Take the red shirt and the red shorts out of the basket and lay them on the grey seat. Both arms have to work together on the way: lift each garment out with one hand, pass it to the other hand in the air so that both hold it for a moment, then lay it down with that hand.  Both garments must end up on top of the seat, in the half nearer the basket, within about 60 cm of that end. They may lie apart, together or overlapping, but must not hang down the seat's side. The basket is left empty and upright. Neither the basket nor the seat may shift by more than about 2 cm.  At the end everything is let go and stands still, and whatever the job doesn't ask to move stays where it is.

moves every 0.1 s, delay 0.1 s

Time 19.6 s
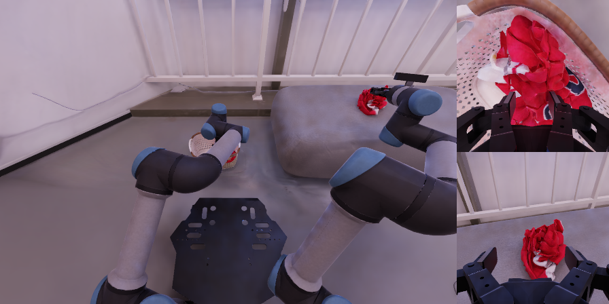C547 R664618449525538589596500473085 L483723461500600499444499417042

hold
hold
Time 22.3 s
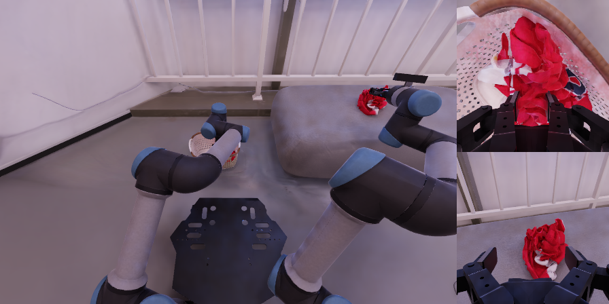C547 R663618449524538589596500474085 L483722461500600499444499417030

R432509472501486500500 L492447504
R425510469501485500500 L492434503
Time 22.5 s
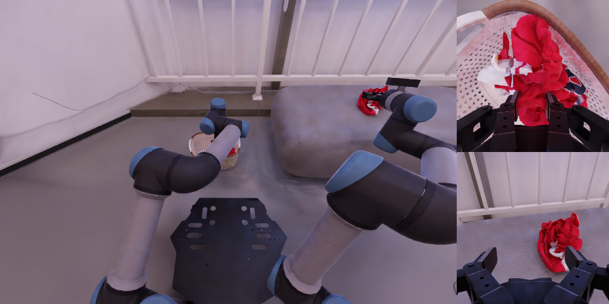C547 R653620445519537591598500480085 L482716462500600499444499417030

R425510470500485500500 L492426502
R424510469500485500500 L498421497501501500490
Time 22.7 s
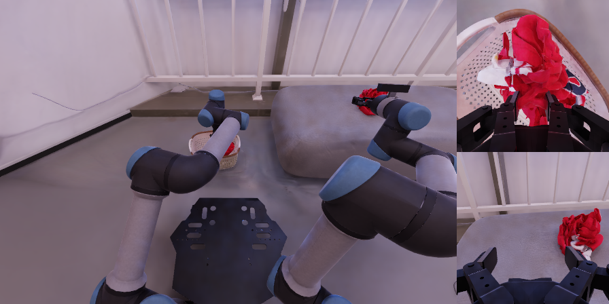C547 R637622438508537593600500492085 L480702462500600499444499417030

R424511469500485500500 L504422492501503500490
R424511468501485501500 L517428482501506500490
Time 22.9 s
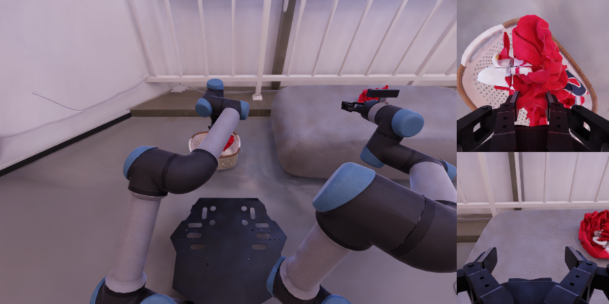C547 R626623435501537593600500499085 L480691462500600499444499417030

R424512469501485501500 L528433475501509500490
R425511469501485500500 L540441467501511500490
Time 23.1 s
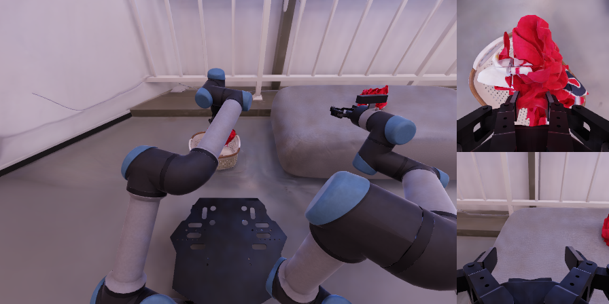C547 R609626428490536593599501511085 L483675458499600499441499420030

R424512469500485500500 L544446464500513500490
R425512468500485500500 L547450462500513500490
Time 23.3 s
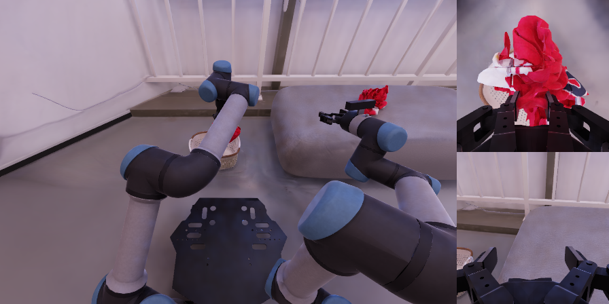C547 R596628422481536592598500520085 L491664452499600500435499424030

R424512468500485500500 L547451462500513500490
R425512468501485500500 L545453463501512499490
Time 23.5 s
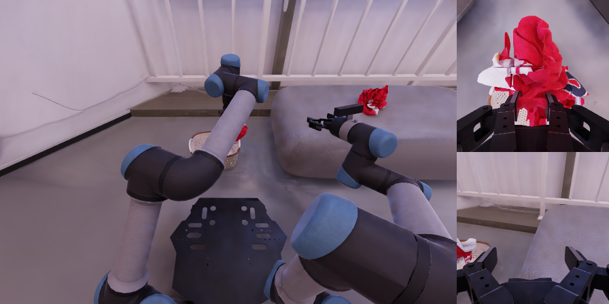C547 R582630417473535589596500529085 L499656445499600500429499430030

R424512468500485500500 L542456466500512499490
R425513468500485500500 L533465473500509500490
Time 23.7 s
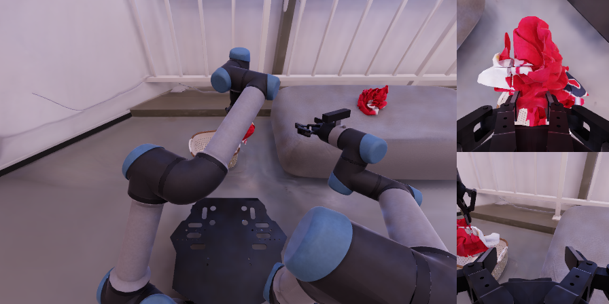C547 R568632412464535587593500538085 L507647438499600500424499435030

R425512468500486500500 L526472479500507500490
R436511472500488501500 L518481485501505500490
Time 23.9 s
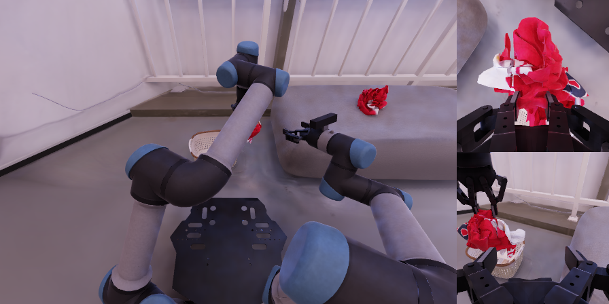C547 R555634406457535583589500546085 L513641433499600500420499440030

R446509476500489501500 L514483488500504499490
R470506486500494500500 L508490494
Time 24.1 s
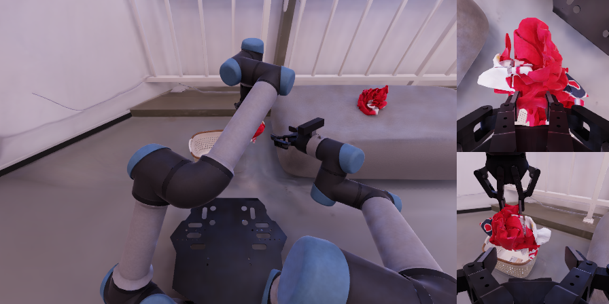C547 R543635402450534580585500553085 L516638430499600500418499442030

R486504493 L503495498
R498502499
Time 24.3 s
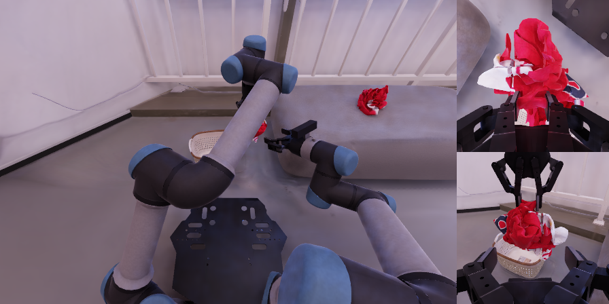C547 R538636399447534578583500556085 L518636429500600500418500443029

R498502499
R498502499
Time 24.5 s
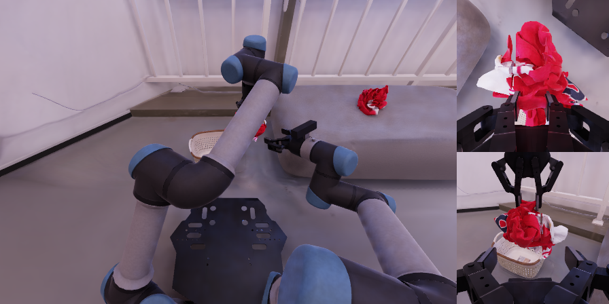C547 R538636399448534578583500556085 L518636429500600500418500443027

R499502499 L500501500500500500474
L500501500500500500474
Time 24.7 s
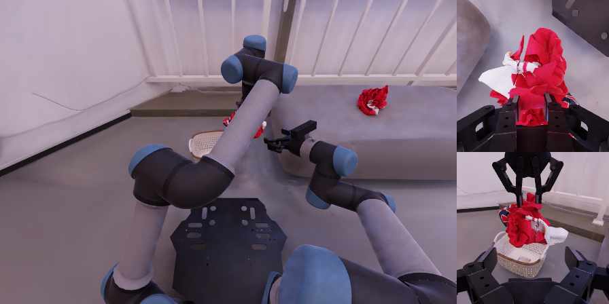C547 R538636399448534578583500556085 L518636429500600500418500443026

L500500500500500500474
hold
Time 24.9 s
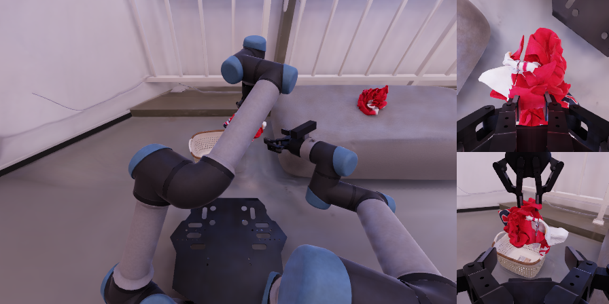C547 R538636399447534578583500556085 L518636429500600500418500443026

hold
hold
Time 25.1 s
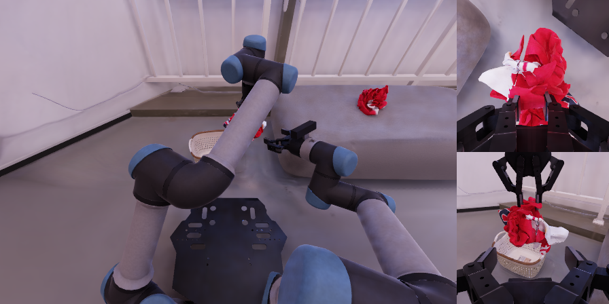C547 R538636399447534578583500556085 L518636429500600500418500443026

hold
R489508513
R477515525500499500500
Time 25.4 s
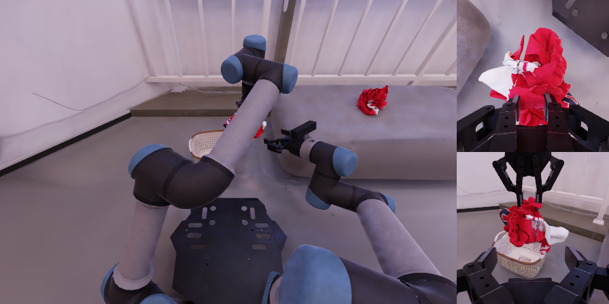C547 R537637399447534578583500556085 L518636429500600500418500443026

R471519533
R475517531
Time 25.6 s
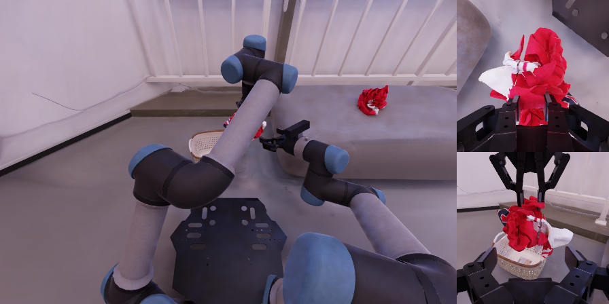C547 R534639403447534578583500556085 L518636429500600500418500443026

R481513526
R484511522
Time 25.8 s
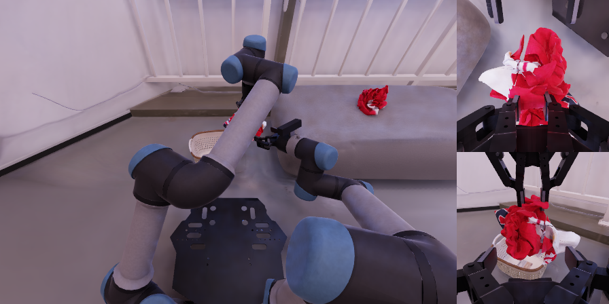C547 R528642410447534577582500557085 L518636429500600500418500443026

R487509519
R487509519
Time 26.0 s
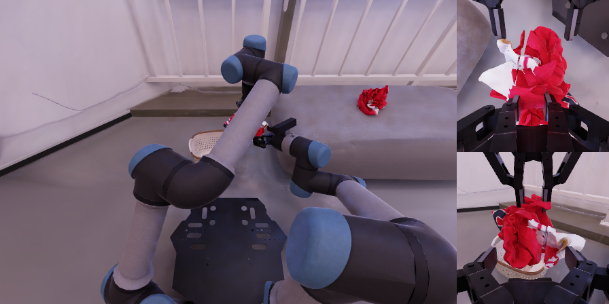C547 R526644413447534577582500557085 L518636429500600500418500443026

R493506513
R497503507
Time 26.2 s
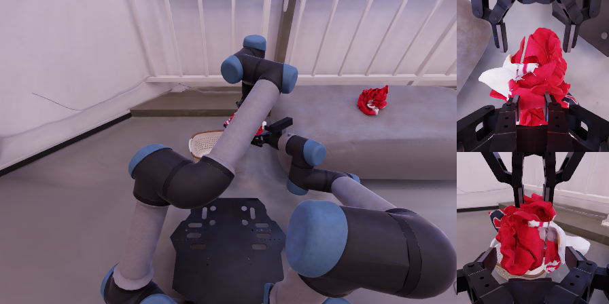C547 R523646417447534577582500557085 L518636429500600500418500443026

R500500502
hold
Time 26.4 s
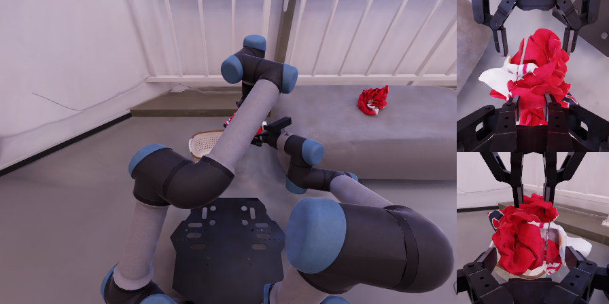C547 R523646417447534577582500557085 L518636429500600500418500443026

hold
hold
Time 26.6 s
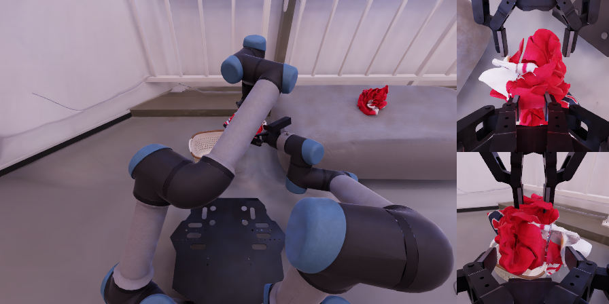C547 R523646417447534577582500557085 L518636429500600500418500443026

hold
R500500500500500500460
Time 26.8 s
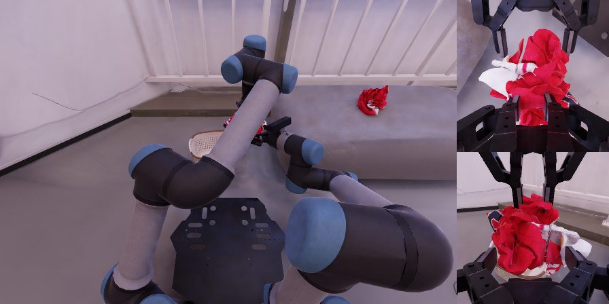C547 R523646417447535577582500557085 L518636429500600500418500443026

R500500500500500500460
R500500500500500500460
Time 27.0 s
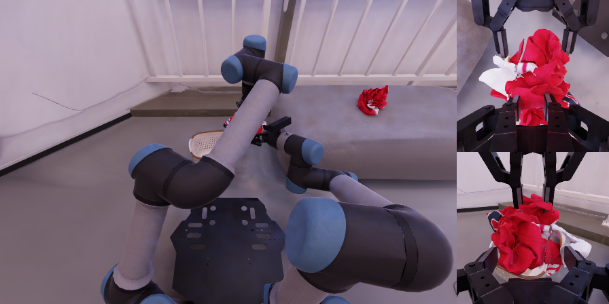C547 R523646418447534577582500557075 L518636429500600500418500443026

R500500500500500500460
R500501500500500500460 L500500500500500500478
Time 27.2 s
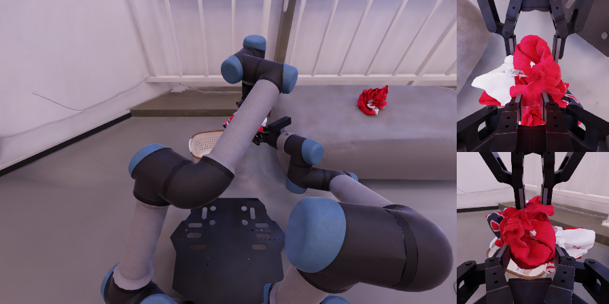C547 R523646418447534577582500557047 L518636429500600500418500443019

R500501500500500500460 L500500500500500500483
R500500500500500500467 L500500500500500500483
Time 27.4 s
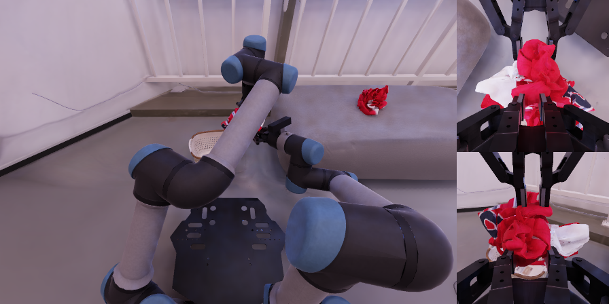C547 R523646418447534577582500557034 L518636429500600500418500443017

R500500500499500500467 L500500500500500500483
R500500500499500500467
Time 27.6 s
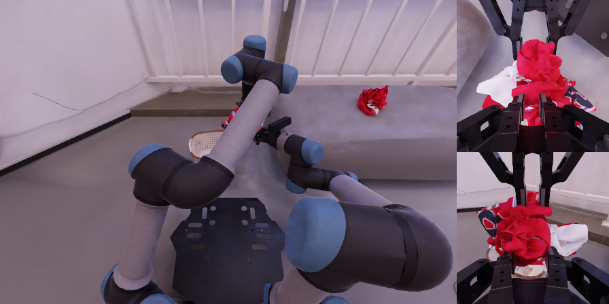C547 R523646418447535577582500557033 L518636429500600500418500443017

hold
hold
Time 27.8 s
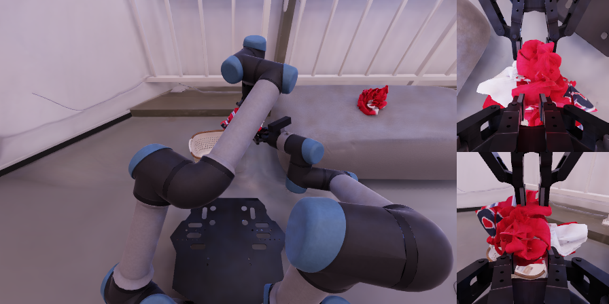C547 R523646418447535577582500557033 L518636429500600500418500443017

hold
hold
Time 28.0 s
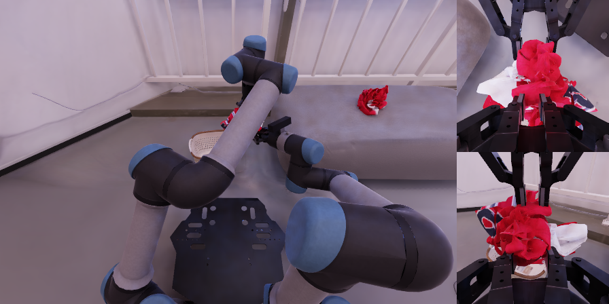C547 R523646418447535577582500557033 L518636429500600500418500443017

hold
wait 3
L500499500500500500540
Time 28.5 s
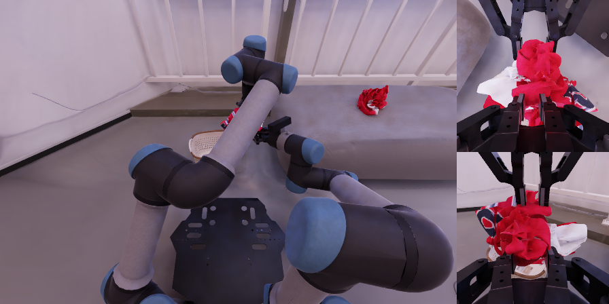C547 R523646418447535577582500557033 L518636429500600500418500443016

L500498500500500500540
L498490500500500500540
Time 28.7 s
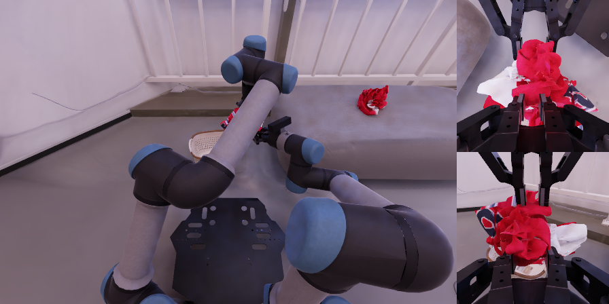C547 R523646418447535577582500557033 L518636429500600500418500443021

L496483500500500500533
L489474499500500500521
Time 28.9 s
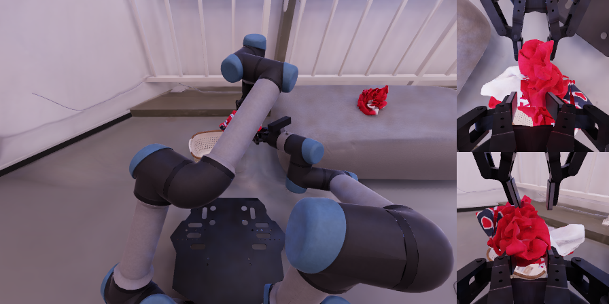C547 R523646418447535577582500557032 L517634429500600500418500443044

L482471498500500500509
L462475493
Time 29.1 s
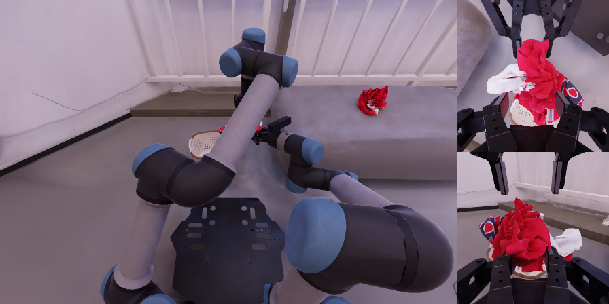C547 R523646418447535577582500557032 L515629429500600500418500443059

L447483489
R515488500501503500490 L442489487
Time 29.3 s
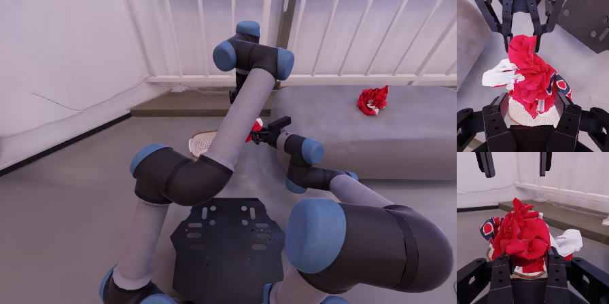C547 R523646418447535577582500557032 L509625428500600500418500443059

R529476501501506500490 L448490488
R546462502501511500490 L469494493
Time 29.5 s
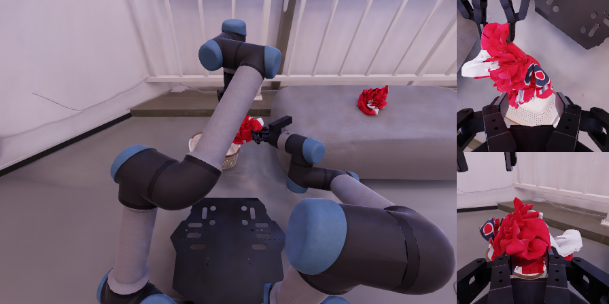C547 R526644418448535578583500555032 L498624425500600500418500443059

R552457503500512501490 L486496496
R558455509500514500490 L499498499
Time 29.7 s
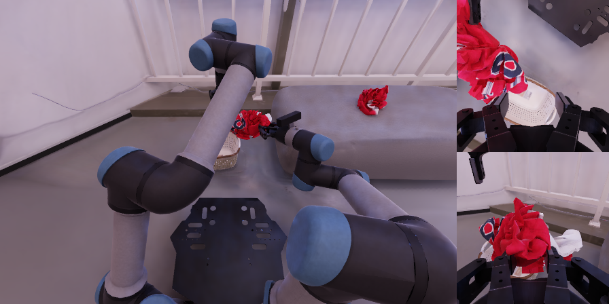C547 R534637418454534582587500549032 L493623424500600500418500443059

R560457515499515500490
R561463525499517500490 L499498499
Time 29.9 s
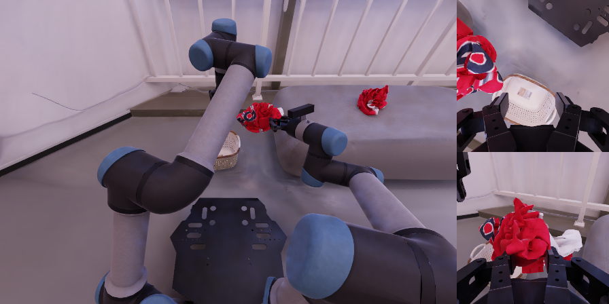C547 R545629419461535585591500542032 L493623424500600500418500443059

R561468531498517500490 L499498499
R559476541498517500490
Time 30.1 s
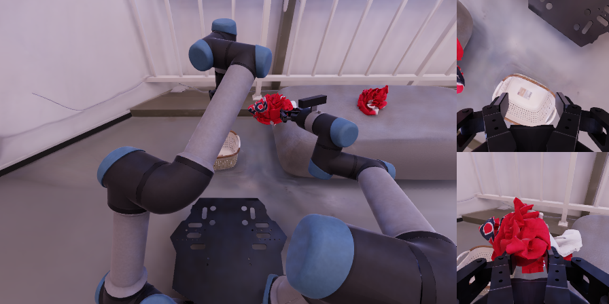C547 R553623422468535588594500534032 L493623424500600500418500443059

R557482546497516500490
R555490552497516500490
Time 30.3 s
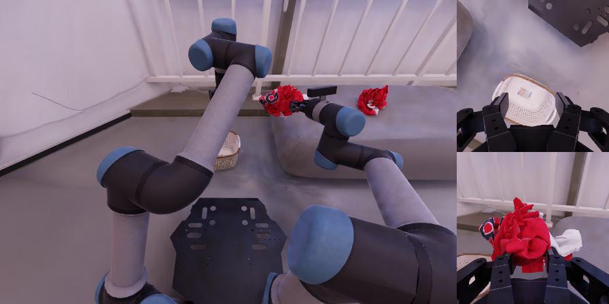C547 R566617431480536591598500521032 L493623424500600500418500443059

R554493554496516500490
R553495556496516500490
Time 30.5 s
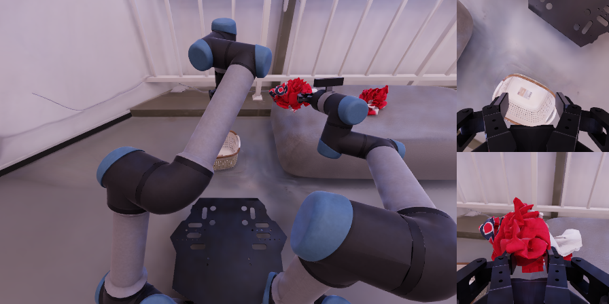C547 R574615437487538592599501514032 L493623424500600500418500443059

R552495556496516501490
R551496556497516501490
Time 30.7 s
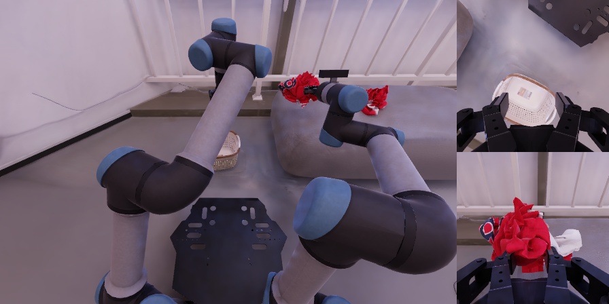C547 R586613450499540592600501501032 L493623424500600500418500443059

R551497556497516500490
R552500555496515500490
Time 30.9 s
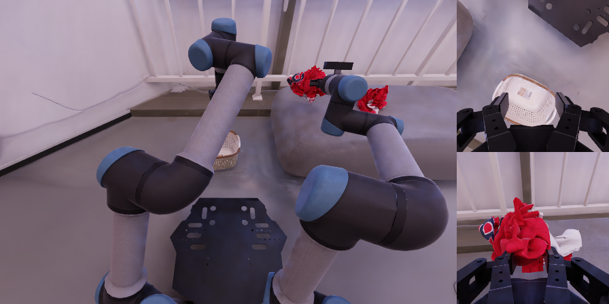C547 R596611459508542591600501491032 L493623424500600500418500443059

R554504553496514500490
R557516546497510501490
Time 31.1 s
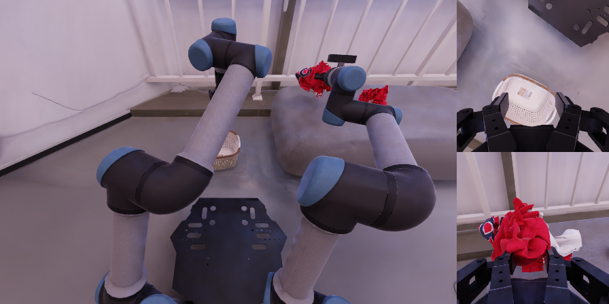C547 R605610469517543588598500481032 L493623424500600500418500443059

R560526540498507500490
R557537528
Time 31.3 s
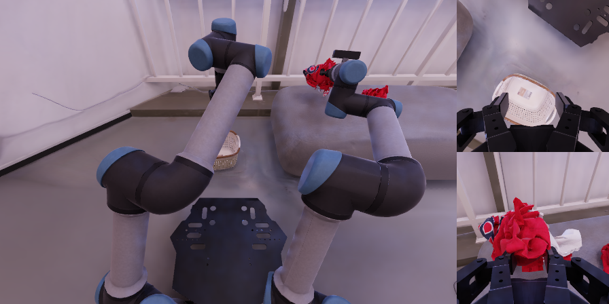C547 R613611475522544587597500476032 L493623424500600500418500443059

R553542520
R531541500
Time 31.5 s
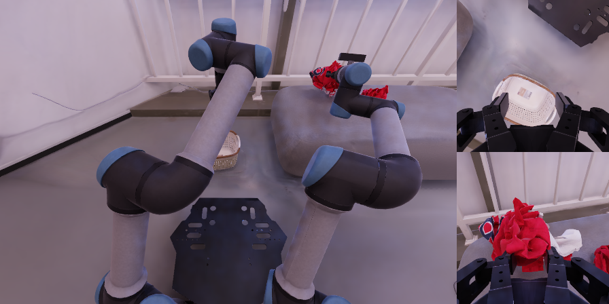C547 R626618481524545586596500473032 L493623424500600500418500443059

R513536487
R498529479
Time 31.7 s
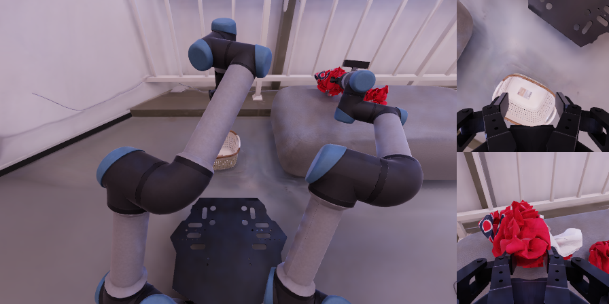C547 R631625481524545586596500473032 L493623424500600500418500443059

R498524480
R497521481
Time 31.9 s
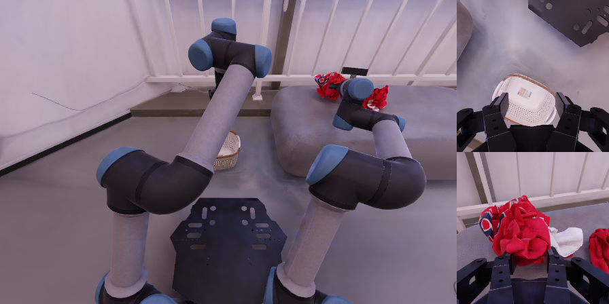C547 R630630477524546586596500473032 L493623424500600500418500443059

R497520480
R498512488
